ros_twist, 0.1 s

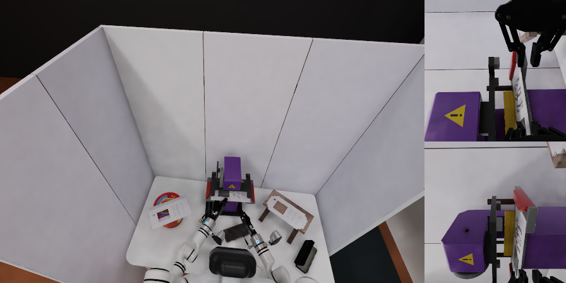R 398 -77 239, 88 47 0, 0 1 -100, 15. L 460 6 239, 86 -51 1, 1 0 -100, 18. Camera -96 63 1319, 68 3 -73, 6 -100 1

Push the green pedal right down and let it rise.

right_twist: {linear: {x: -0.001, y: 0.001, z: -0.003}, angular: {x: 0.00, y: 0.00, z: 0.00}}
right_gripper: {position: 0.014}
left_twist: {linear: {x: -0.114, y: 0.075, z: -0.025}, angular: {x: -0.06, y: 0.03, z: 0.00}}
left_gripper: {position: 0.019}
